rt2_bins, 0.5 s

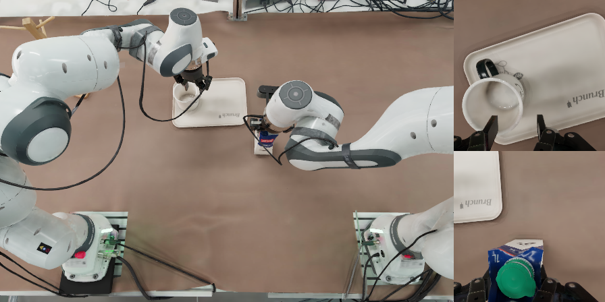R 338 -97 164, 17 6 -98, -4 -100 -7, 53. L 519 164 136, 0 5 -100, -24 -97 -5, 50. Camera -38 29 1052, 32 1 -95, 0 -100 -1

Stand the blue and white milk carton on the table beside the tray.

0 128 128 128 128 128 128 216 128 128 128 128 128 128 107
